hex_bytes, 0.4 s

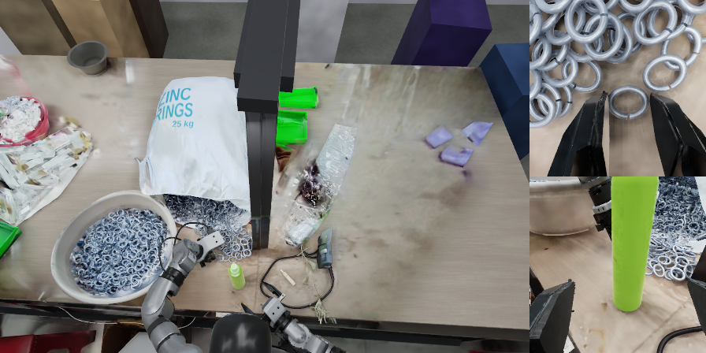R -26 1055 179, -73 17 66, 67 0 74, 79. L -175 1156 329, 33 92 20, 51 0 -86, 28. Camera 1168, 1 88 48, 100 -1 0

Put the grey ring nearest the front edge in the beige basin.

8008008008008008000008047F57FF7F27FD7F6841
